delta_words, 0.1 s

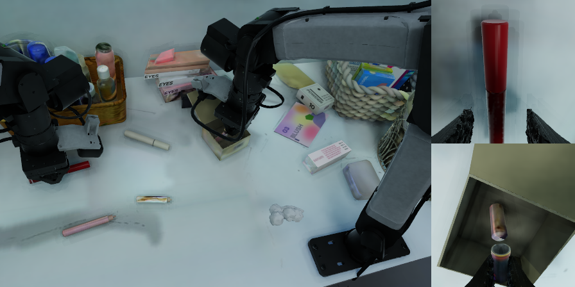R 105 513 404, -3 100 3, 52 -2 86, 12. L -246 551 296, -6 100 -4, 42 -1 -91, 43. Camera 574, 11 81 57, 99 -13 0

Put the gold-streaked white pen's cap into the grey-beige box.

R left 9 down 20 away 7 tipaway 1 tipleft 1 close 12 L right 2 down 13 away 4 tipaway 1 tipright 1 close 7
